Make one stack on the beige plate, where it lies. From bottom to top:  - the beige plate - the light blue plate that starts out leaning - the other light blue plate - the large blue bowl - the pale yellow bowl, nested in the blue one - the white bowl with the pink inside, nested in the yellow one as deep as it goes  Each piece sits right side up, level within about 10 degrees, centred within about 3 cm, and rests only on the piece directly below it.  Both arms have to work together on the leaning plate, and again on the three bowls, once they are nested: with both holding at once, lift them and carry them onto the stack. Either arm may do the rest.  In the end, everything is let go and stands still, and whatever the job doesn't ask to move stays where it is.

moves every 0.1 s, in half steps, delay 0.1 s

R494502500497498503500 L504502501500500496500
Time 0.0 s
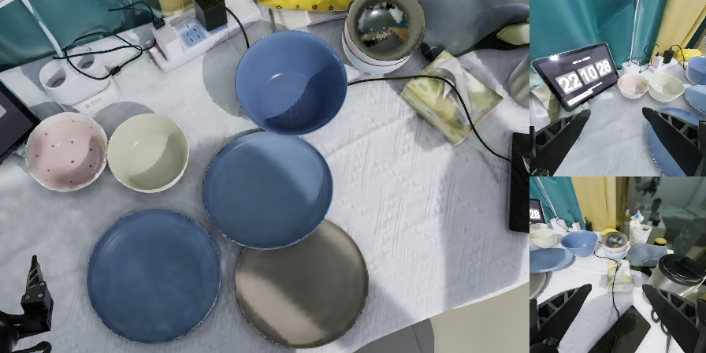C576 R590699315446558562575498567082e600680203 L413700273490559580599503510083e467689165

R487506499493498508500 L509504504500502494500
R479508498489496513500 L514506508500504489500
R473510498487494516500e526486510 L518508509500504485500
R470510499485494516500e532482511 L518508509500504483500
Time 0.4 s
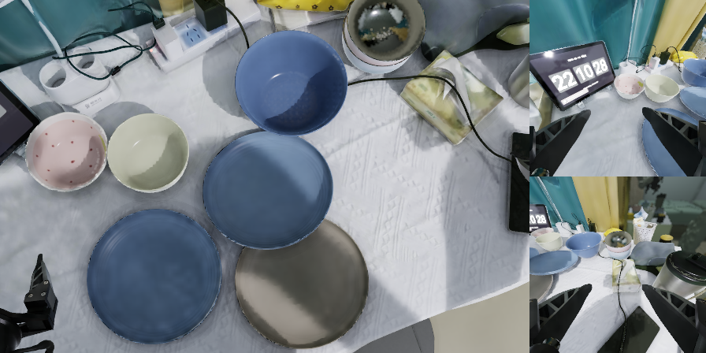C576 R586700314441557557573507568082e601679205 L415701274495559580600496509083e466690166

R484512496488496508500 L510506506500502489500
R484510498490496509500 L510506506500502489500
R477510497486496514500 L519508507500504485500
R470510499485494516500 L522510509498506482500
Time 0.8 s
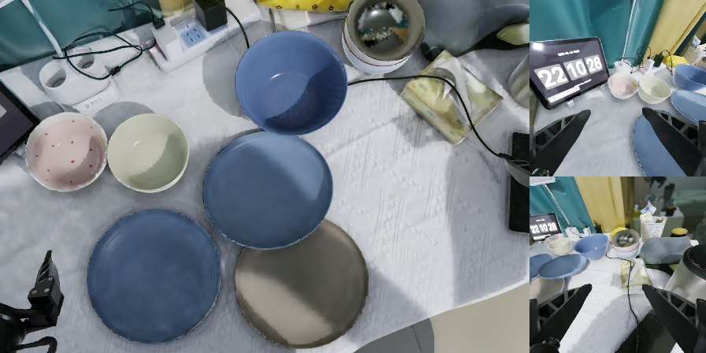C576 R582702314435557550570519569082e606677207 L418703275502559580599487507083e465690167

R478508500491496512500e522486509 L514508508499504487500
R479508498489496511500e525482508 L514508508501504487500
R479514494485494511500 L520508510500504485500
R474514496483494515500 L520510510498504482500
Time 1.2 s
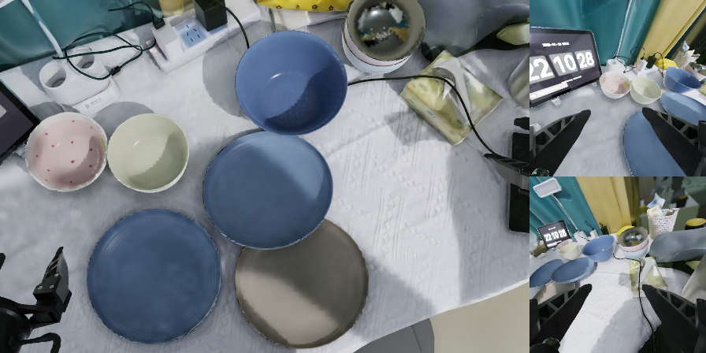C576 R577704313428554544565531569082e609676209 L422704277511559580597476504083e463691169

R478508500489496513500 L514506508499504487500
R477508499488498508495 L513508505499504487500
R475508499486498507495e519486512 L517508507499504487500e486494492
R470508499484498507500e523484513 L517512507497502486500e439466454
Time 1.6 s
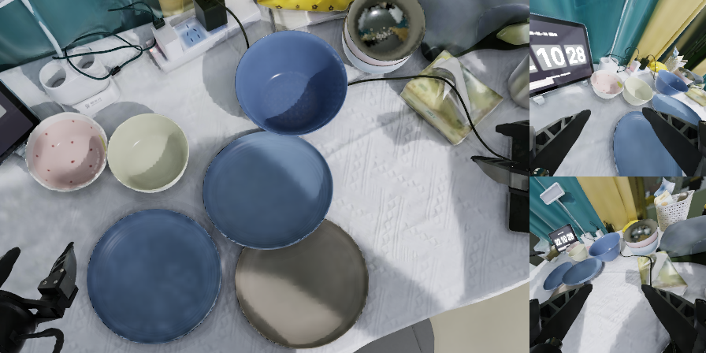C576 R572705313423552537561543567079e610676213 L425705279520556580594466501083e460690169

R474516494483498504500 L517512505494502487500e437464458
R480510496488498504500 L513514501495504491500
R478508500489500500492 L517512505496504490495
R474508500486502497492 L522512509494502489495
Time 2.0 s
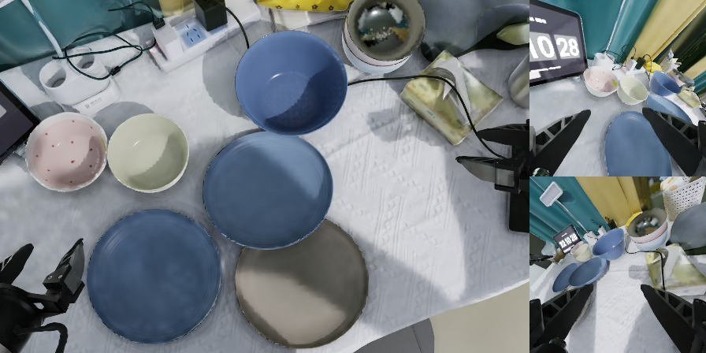C576 R568708312421553531559551562076e613674215 L428707280526556579591458500082e451685163

R468508498484502496495e512492513 L525514508492504488500
R470508499485502494500e516490515 L526516506492504488500
R481508494489500496500 L516514504495502491500
R480504496491500496491 L519510507491502494490e462480498
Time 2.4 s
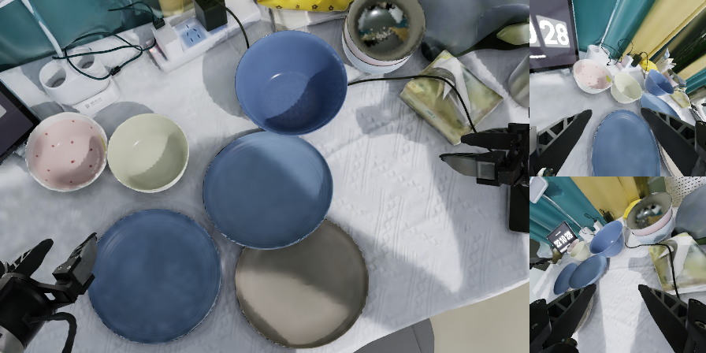C576 R562710312424559527562556555070e615673218 L433709282532557576587451500078e444682162

R479506498488502493491 L522510511489504496490e448472501
R476508495486500492495 L524510510488504497494
R478514489485500490500 L526512510488502497500
R480512492487500490500 L524510510490504498500e461480512
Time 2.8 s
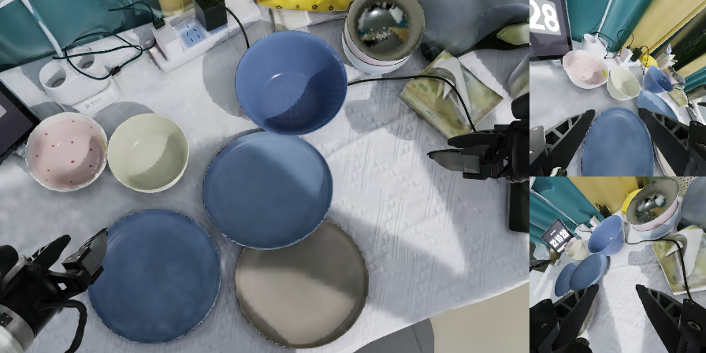C576 R558710312426563523565558549061e621667222 L437711284535561571585447503069e436678163

R480510492486500492491 L524508510490504498489e457478515
R479510494486502492491 L522510511487502499489
R477512493487502490495 L525510512486504499493
R475510492487500490500e520466542 L525508512488504497500e461484528
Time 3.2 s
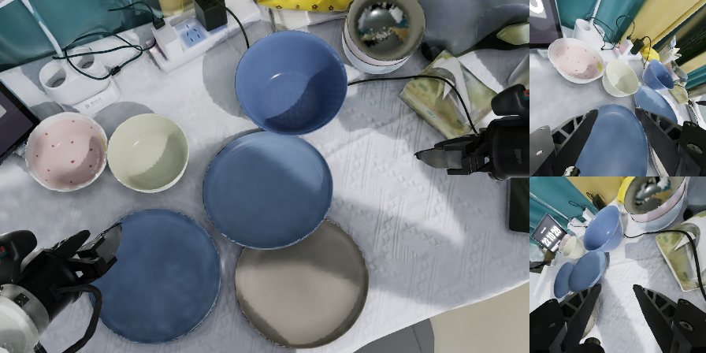C576 R553713312431570518570558541053e627659229 L444713286539567563584446506058e429676168

R479508494488500493500e517468539 L518510509489502500500
R480508496488500493491 L520510508487502499489
R478510496488502493491 L526508510488502497489e474492533
R477506499488502493495e512460552 L522510511487504499494e470486533
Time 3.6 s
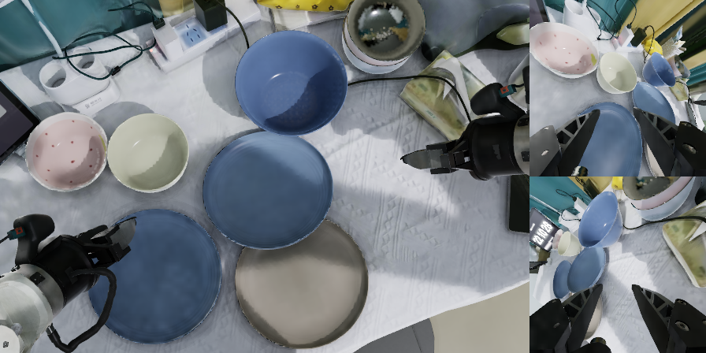C576 R550714311435575512573558535047e629654236 L448715288540571558583445509051e425675173

R475506497486502492500e517438565 L522510511487502499500
R484510496489500489500 L517508511489502500500
R484512496488500491491 L522508511490502498489e473484535
R479508498488502493491e501424574 L523510511488502497489e466476538
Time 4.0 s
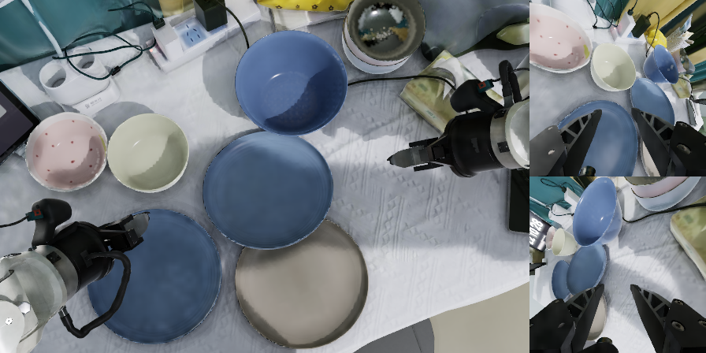C576 R545715310439579506577557529042e631645247 L452717290542575551583445512046e421674180

R480508501488502491495e491382598 L520512510487504501494
R483512495487502489500 L523510511487502499500
R490510498488502491500 L522506511490502498500e481486538
R469500503490502498492 L520508510490502498491e477478536
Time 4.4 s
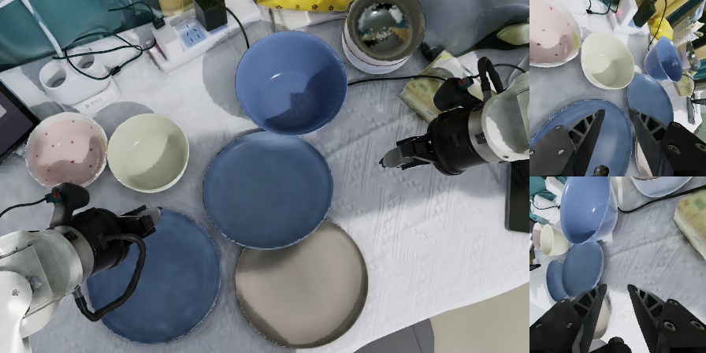C576 R542718309444583500581554522036e630636259 L458719292544579543582446516038e417672188

R476502508491502494492 L515512510489502500491
R471504502489502496500e479540522 L522514511487502499494
R473506502489502496500e477530525 L525512512488502497500e492492542
R477506504490502494500 L523512511490502498500e488484541
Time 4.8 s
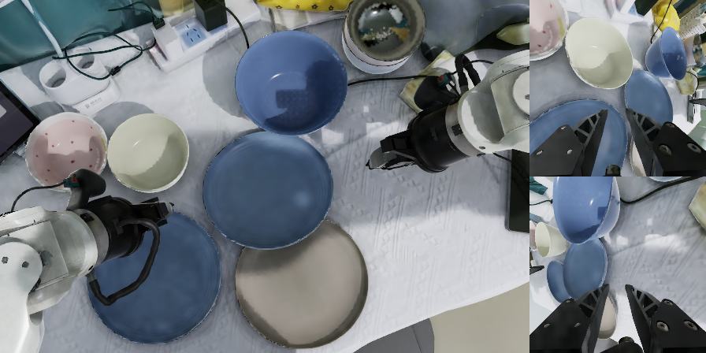C576 R537719309448585494584553516028e626648261 L462721294545582536582446519029e415671195

R480504501493502497500 L512510509493502502500
R480506501494502498500 L512510507494502500500
R482510502493502497500 L514510508494500498500
R480508501493502497500 L515512506494500500500e492488525
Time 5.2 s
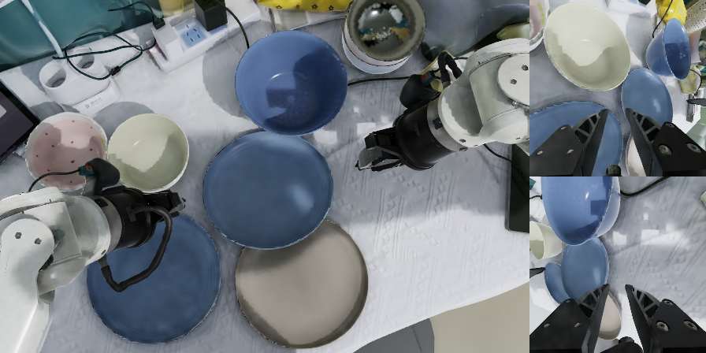C576 R533721309451586489586550511028e622653265 L465723295546583531582447521029e414669202

R482508502494502498500e486506520 L515510506e490482524
R483508500494502498500e486502518 L508508507496502500500
R488508502495500496500 L507510505
R487506501495500496500 L509508506496500499500
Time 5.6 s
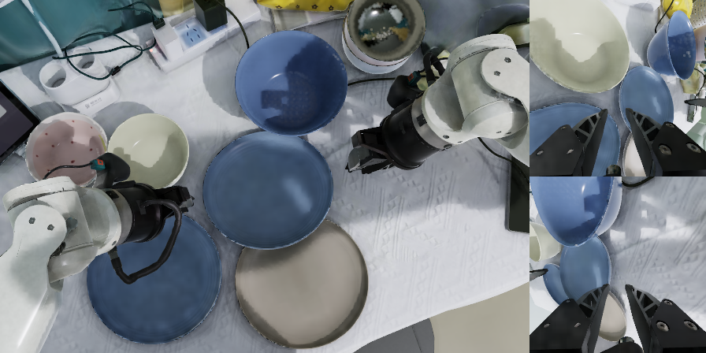C576 R530723309453587486587549508028e619655268 L468725297547584528582447522029e413668206

R487504501 L507508503e493488517
R488504502496502499500 L509506504496500500500e491484518
R491504501 L503506503
R491504501496502499500 L505504504
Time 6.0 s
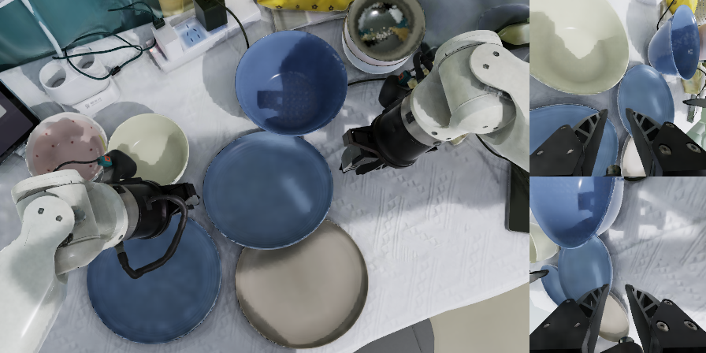C576 R528724309454587483588547506028e616658270 L470727297547585525582448524029e413667209

R494504500 L504504501
R493502502e498492510 L503504503498500499500
R494504500498500499500e497492512 L504504501e492486514
R497504503 L504504501e490482513
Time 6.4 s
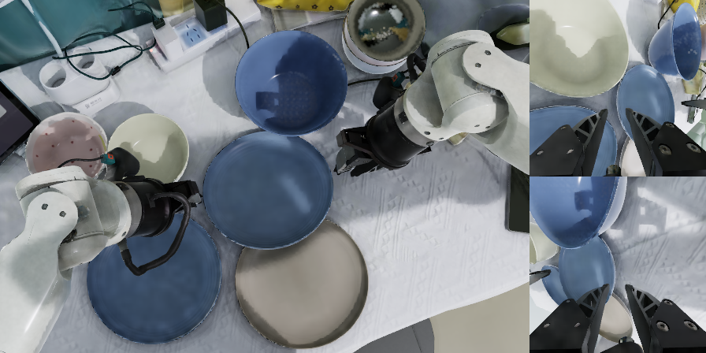C576 R527725308454587482588547505028e615658271 L471727298547585525581447524029e413667210

R495504502496502499500 L499504502497502501500
R491504501 L503504503
R493504502 L505502504
R494504500498500499500 L504504501
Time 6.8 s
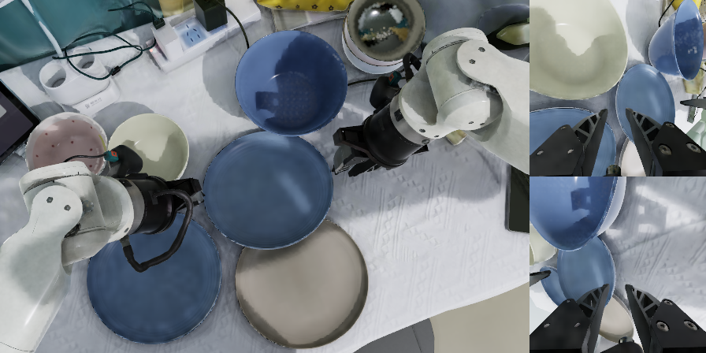C576 R526725308455587481588546504028e614658272 L472728298548585523582448524029e412665212

R494506500497500497500 L504504501
R491504501 L506504502498500499500e495488513
R493502502 L504504501e493484512
Re500492506 L497502501
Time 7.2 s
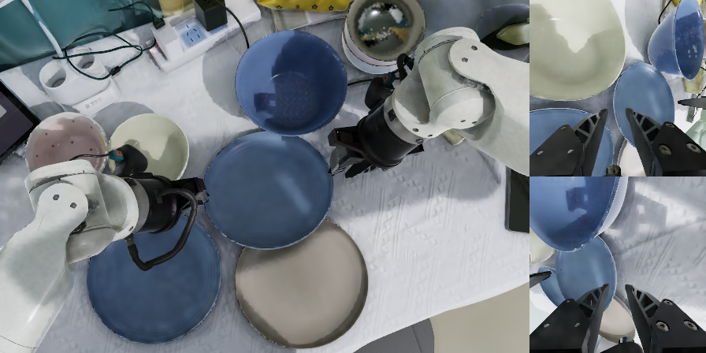C576 R525726308456588480589545503028e612659273 L473728298548585522581447524029e412664213

Re502490505
R503500503
hold
hold
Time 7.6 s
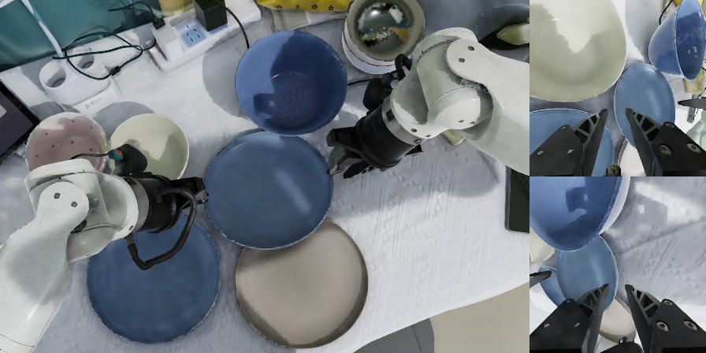C576 R524726308456587479589545503028e612659274 L473729298548585522582448525029e412663214

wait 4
R494508500 L505510504
R487516499498500499500 L510520508497500501500
R484516498 L510520506
R486518497498500499493 L510520506498500499494
R487520495498500499493 L510522506498500499494
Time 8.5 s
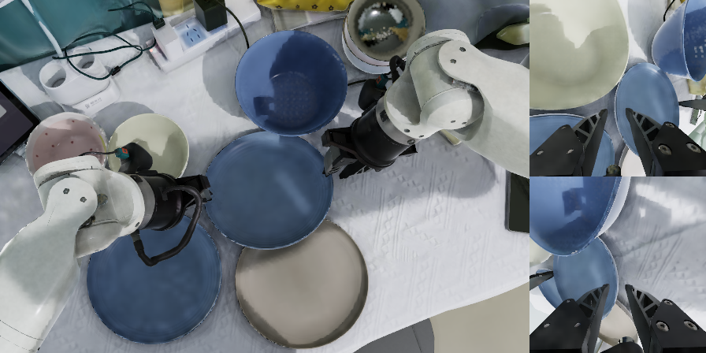C576 R522730309457588479589545502025e610661274 L474732300547585522582448525027e413664216

R490514494 L513518501e502496512
R495506496500500500478 L505508498500500500477e497492507
R497504497500500500478 L499500502500500500477
R498502495499500502491 L500500500500500500490
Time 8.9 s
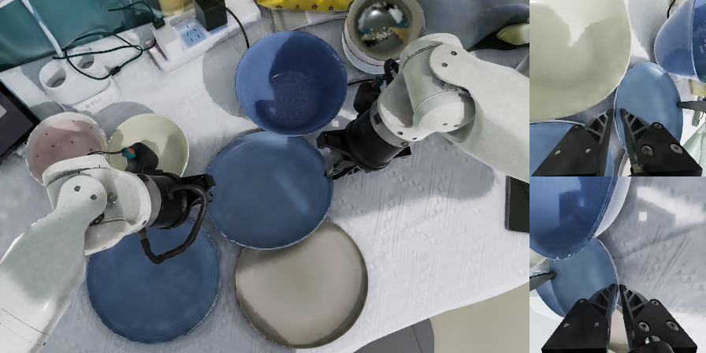C576 R522731308457588479590544502006e609662275 L475734300548585521582448526007e414664217

R498500495
R498500495
R498500495
R497494486 L502494490
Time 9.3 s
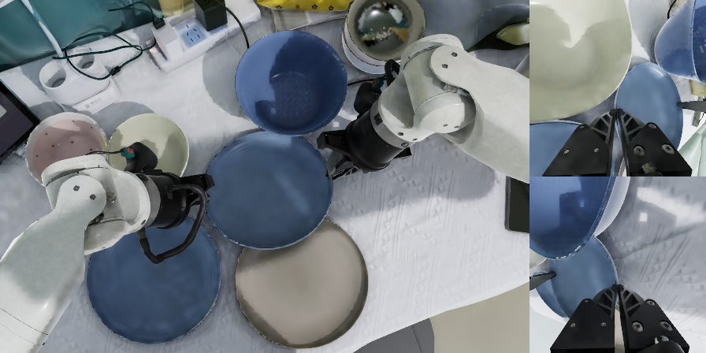C576 R521731308456588479589545502002e609662274 L475734300548585521582448526003e414664217

R498488478 L503488482
R499482476502498501498 L504482480
R498478478 L503478482504500500499
R498478478504498501498 L503476482506500500499
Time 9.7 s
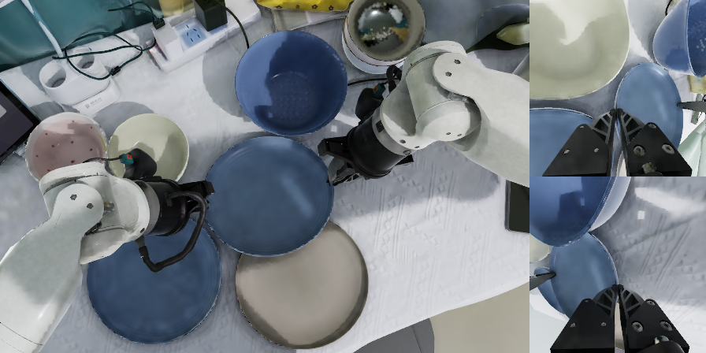C576 R522729305457588480589545502002e612660273 L475732297547585522582448526003e412663215

R499478476504498501498e521476495 L505476483506502502499
R500486483e516480498 L504482489
R499484487503498503498 L504482491504500500499
R499480487505500504498 L502478490506500500499
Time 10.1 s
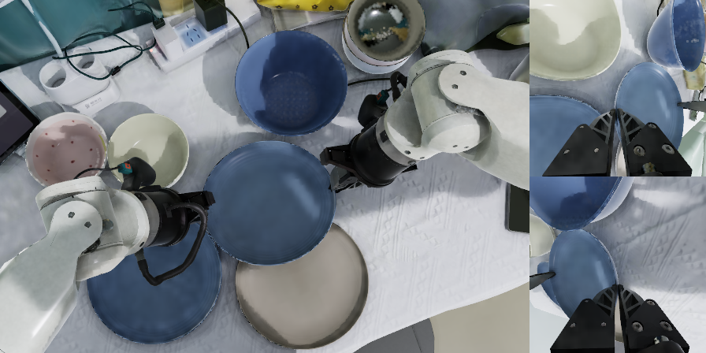C576 R522725302456588482589545504002e615657273 L475728294546585524582449524003e410661211

R497486490 L502484494
R498496495 L503494499
hold
hold
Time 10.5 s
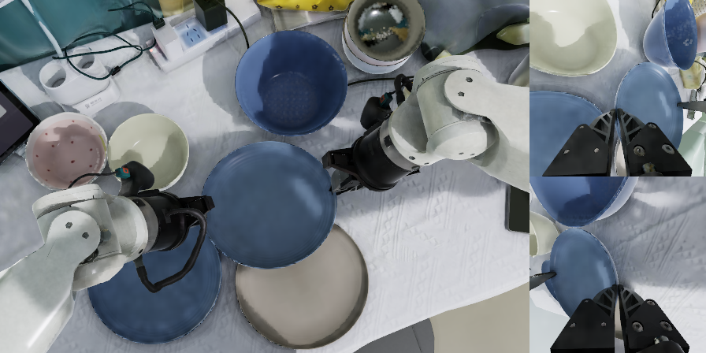C576 R522723301455588484589546504002e617655271 L475726293546585526583448523003e409660209

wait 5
R503500488504500501498 L506498490504500501499
R509502478507500503498 L513500479506500502499
R510502474 L514500475504500500499
R510502474504498501498 L514502475506500500499
R510504474507498503498 L515502474508500501499
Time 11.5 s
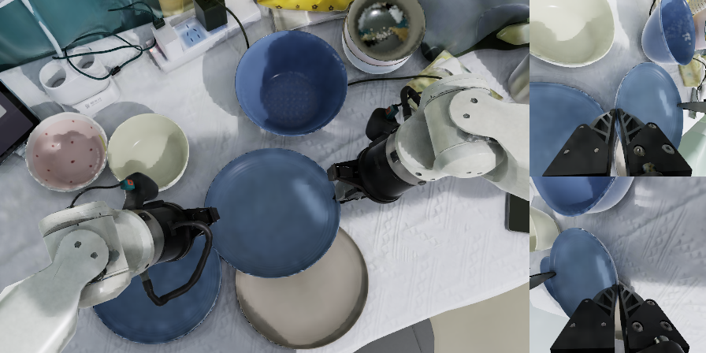C576 R523724297454588487588547506002e620652269 L477726290544585529583449521003e408660206

R513504468507500503498 L516502470506502502499
R513504468506500502498 L516502470506502502499
R512504470506500502498 L515502472506500500499
R512504470506500502498 L516502470506500500499
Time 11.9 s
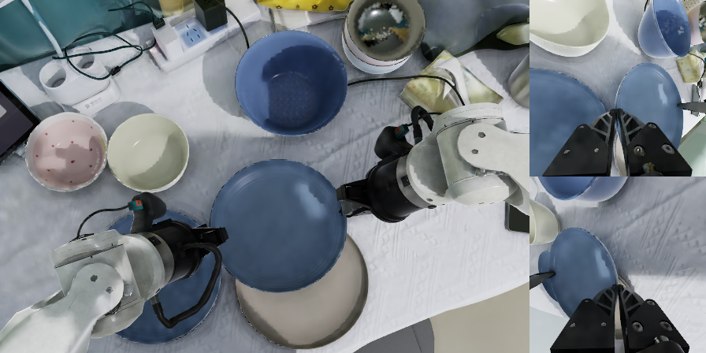C576 R526725292452588492587548509002e624646266 L479726285543584534584450518003e407659201

R513504468506498502498 L516502470506502502499
R508502480 L513502479
R508504480 L513504479
R509506478501500503498 L513506477503500499499
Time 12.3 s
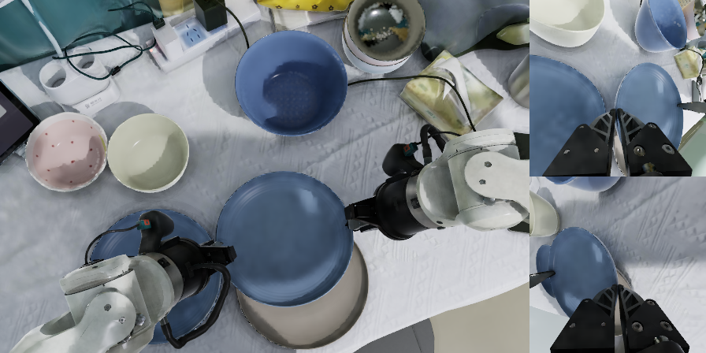C576 R528726288451587495587549511002e627641264 L481726281542583537585450516003e407658197

R511508472503500503498 L516508470
R512508470 L516508470502500501499
R512506470502500501498 L516508470
R512506470 L516508470502502501499
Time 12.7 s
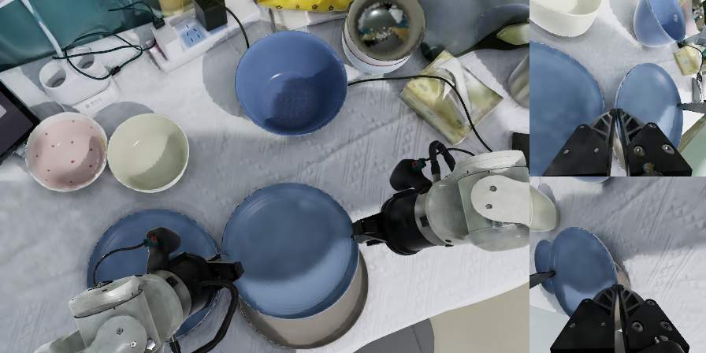C576 R530727283450587497586550512002e628637262 L483728276541583539585450515003e407658194

R508506473502500501498 L513506473
R508508475 L513510473503500499499e504504480
R510512474 L515514474e506506479
R511514472 L516514470
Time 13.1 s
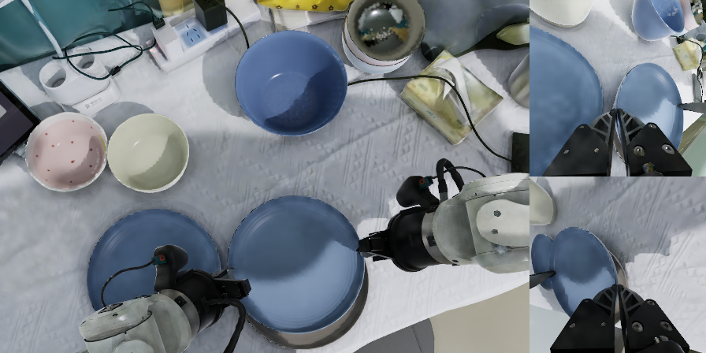C576 R532729278450587499586550513002e629633262 L486730271540582541586451514003e407658191

R510512474501500503498 L515512474
R508510480 L513510477
R503510486 L508512486
R500512496 L505512493
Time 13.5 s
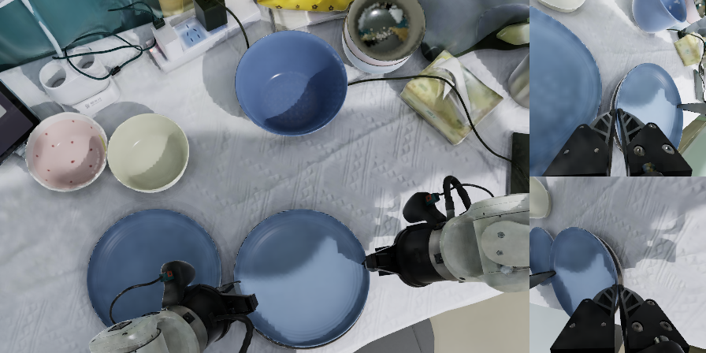C576 R534731274449586499586550513002e630631261 L487732267540582541586451514003e407658189

R498506499500500500516 L501508496500500500517
R500500500500500500516 L503502497500500500517
R506490502500500500511 L497492492500502500513
R511484504 L487484490
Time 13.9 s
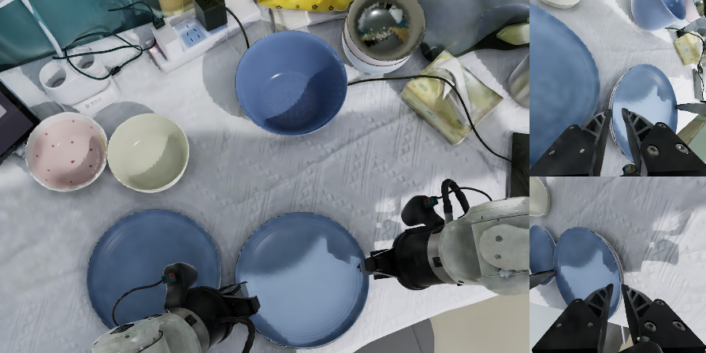C576 R534732273449586499585551513016e629631261 L488732267541581541585450513018e407658189

R514482508 L480478490
R513482510 L480478490
R511488511 L486488492
R508486512 L486488497499498502506
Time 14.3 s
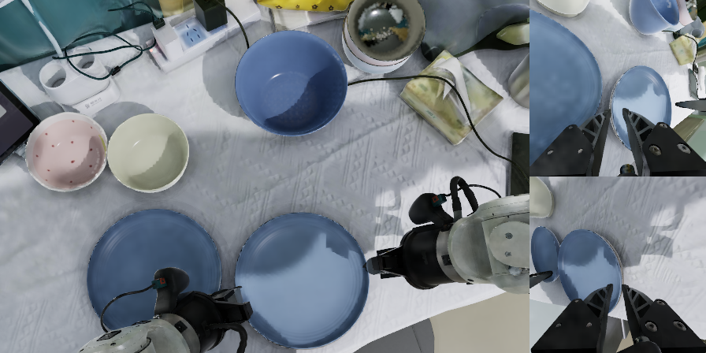C576 R536728273449586498585551513017e630626261 L486727265542581541585450513019e405653186

R507482514 L481482499499498502506
R510478519 L478478500
R510478519 L478478500
R510478519 L479478498
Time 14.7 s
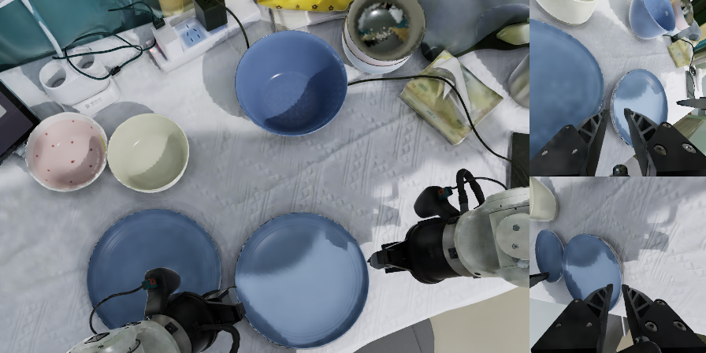C576 R537725275449586498585551512017e630622261 L484723265542581541585450514024e404650185

R510478519 L478478500
R510478519 L479478498
R509484516 L483482500
R507484516 L483484500
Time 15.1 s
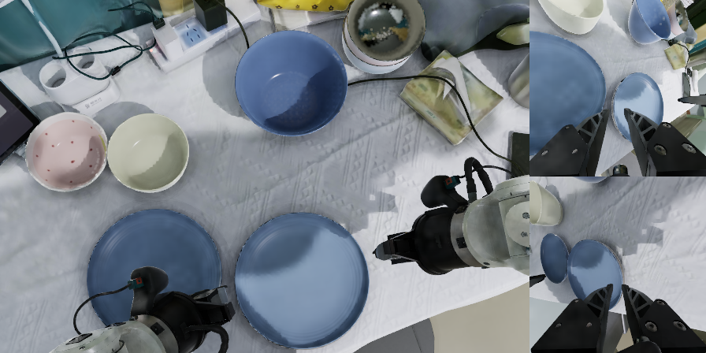C576 R538721277449586498585551513017e630617261 L481718265542581541585450514024e403645183

R506482517 L481480499
R508482518 L477478499
R508482518e494472504 L478478500
R507488514e494478504 L483488500
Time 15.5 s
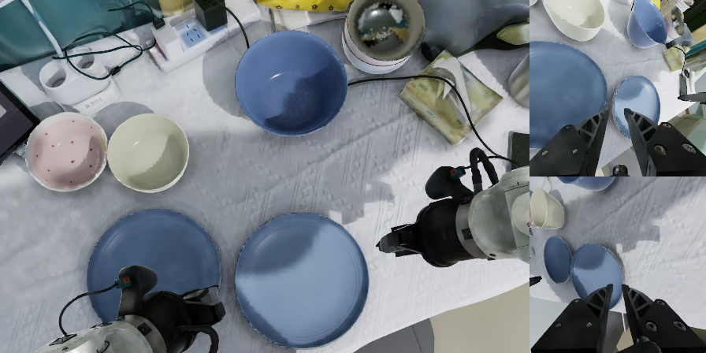C576 R538717280449586498585551513017e629614260 L478714264542581541585450514024e402640181

R506496507 L489496500
R503500503 L494502500
R503500503 L494502500
R505500504 L494504500
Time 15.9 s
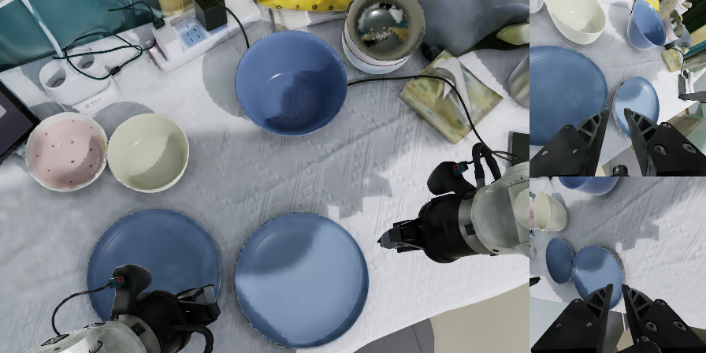C576 R539716280449586499585551513017e629611260 L477712265541581541585450513024e402639181

R505500504 L494504500
R505500504 L494504500
R505500504 L494504500
R503500503 L494504500
L494504500
L496502499
hold
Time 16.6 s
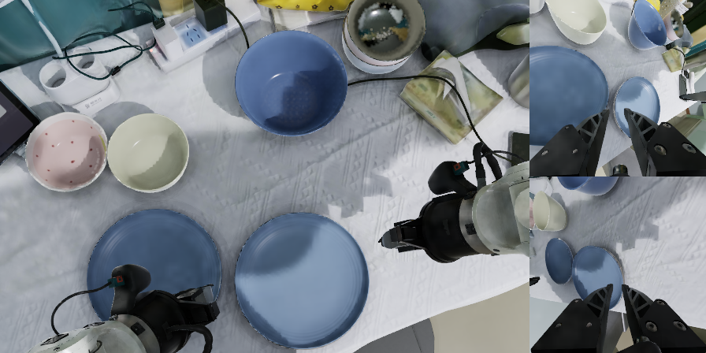C576 R539716280449586499585551513017e629611260 L476713265541581541586450514024e402639181

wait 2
L492504503e500500500
L475512514e501500496
L449522525503500499500e502498490
L425534531e503494486
L402542524502500501500e502490484
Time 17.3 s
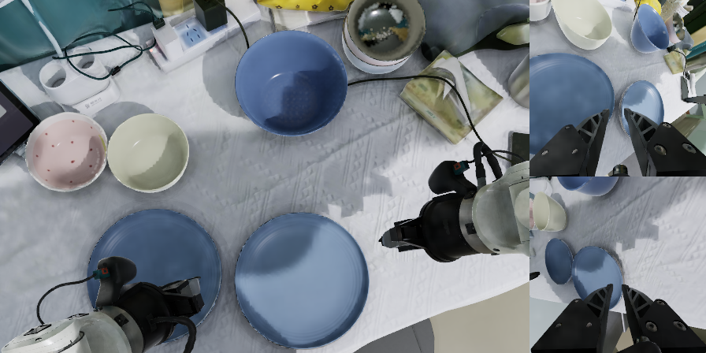C576 R539716281449586499585550513017e629611260 L468716269542580542585449512024e403638179

L387544513500500500500e503488482
L379546497494498500500e502486484
L377542484491498501500e503488488
L385534476489498500500e502488490
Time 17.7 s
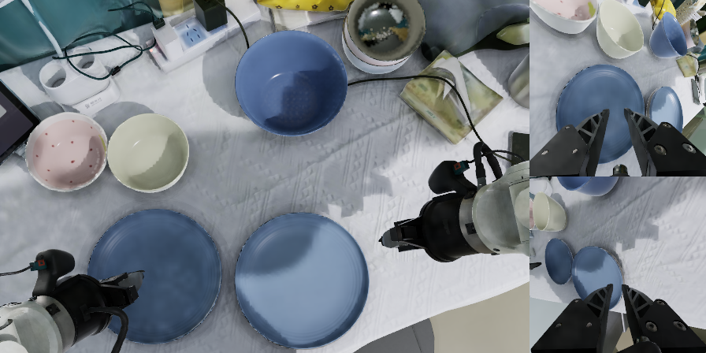C576 R539716281449586499585550513017e629611260 L449723270543580540585448511024e403636176

L401528472488498497500e500488494
L424518474490498498500e499490497
L451510483494498500500e501494498
L480504492e501498498
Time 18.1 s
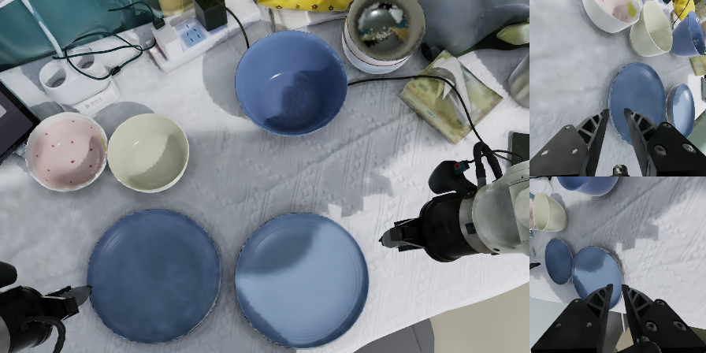C576 R539716281449586499585550513017e629611260 L431727265544582535584448515024e403634175

L494502498
hold
hold
hold
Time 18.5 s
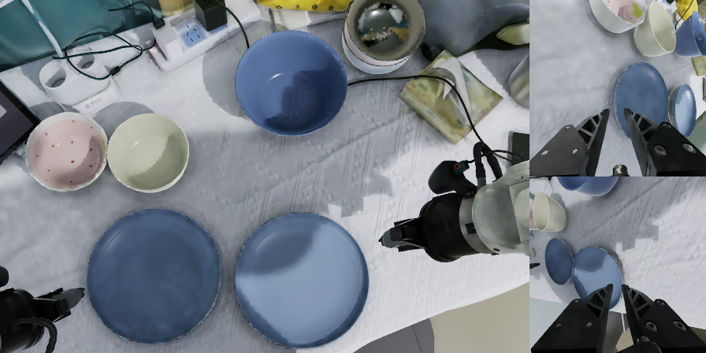C576 R539716281449586499585550513017e629611260 L429728264544583535584448516024e403635175

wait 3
L509518506
L518534514499500502500
L522536515
L518530516
L507518509500498500476
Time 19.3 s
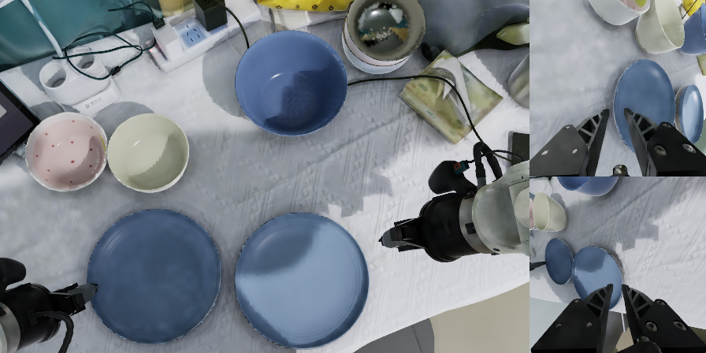C576 R539716281449586499585550513017e629611260 L433734267544583534585449516024e405643175

L500504504500498500476
L497498501500500500489
hold
hold
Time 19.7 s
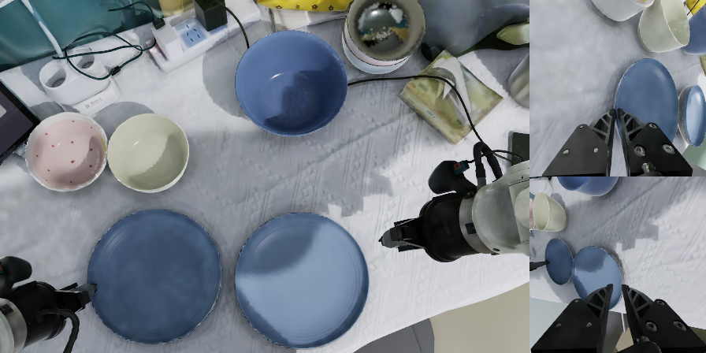C576 R539716281449586499585550513017e629611260 L433736267544583534584449516003e405645176

hold
L499488502
L499478502
L510460502
L522448500e487448501
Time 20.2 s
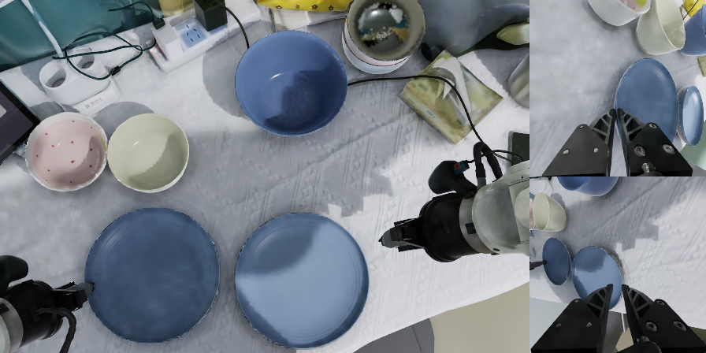C576 R539716281449586499585550513017e629611260 L433732267544583534584449517003e405643176

L522456500e490454503
L515470500
L511488500
L504496501
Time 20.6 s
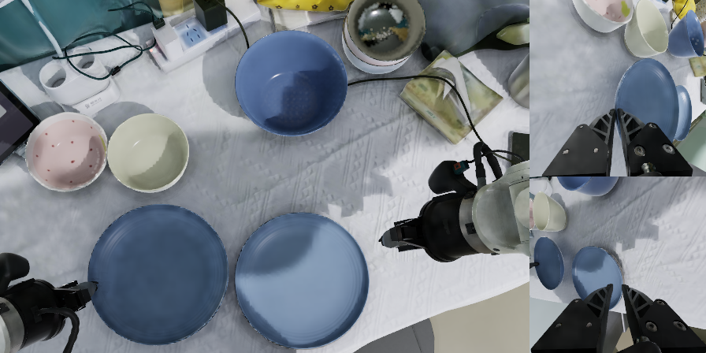C576 R539716281449586499585550513017e629611260 L437725267544583534584449516003e403636176

hold
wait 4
L517496500
L532494500
L557492497
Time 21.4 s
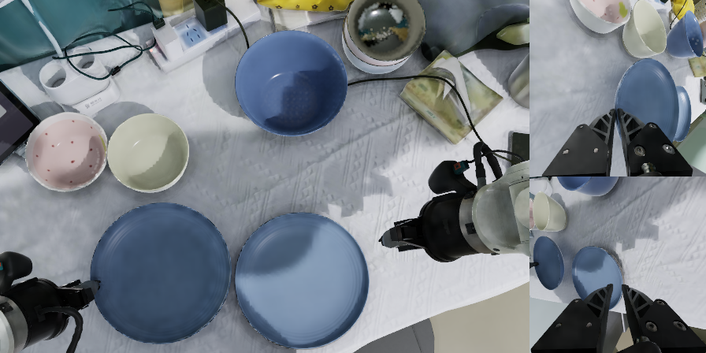C576 R539716281449586499585550513017e629611260 L439725267543583535585449516003e403636176

L571492494
L576492493
L574494493500502496498
L576494493
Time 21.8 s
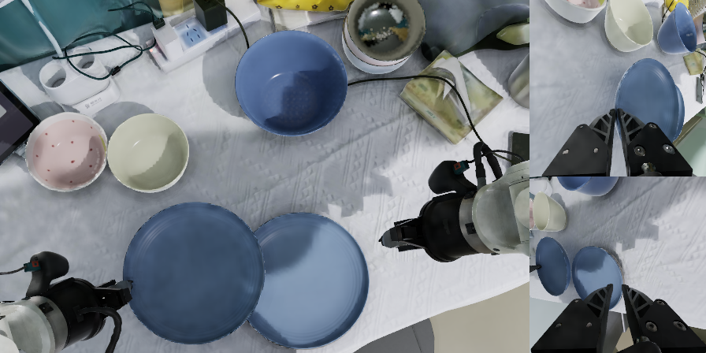C576 R539716281449586499585550513017e629611260 L451723267543583535584449516003e404639176

L578494494
L549496496
L549498496
L559502498
